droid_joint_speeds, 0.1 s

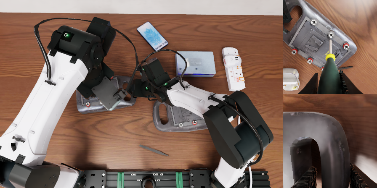R joints 35 113 62 -6 -22 37, 342 55 42, 22 59 -78, 14 -81 -57, 33. L joints -22 95 96 -91 -5 113, 279 162 231, 3 9 -100, -73 68 4, 20. Camera 64 34 792, 33 -1 -94, 0 -100 1

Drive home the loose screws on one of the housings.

[0.00, 0.00, 0.00, 0.00, 0.00, 0.00, 1.00, 0.18, -0.32, -0.34, 0.14, 0.01, -0.11, 1.00]
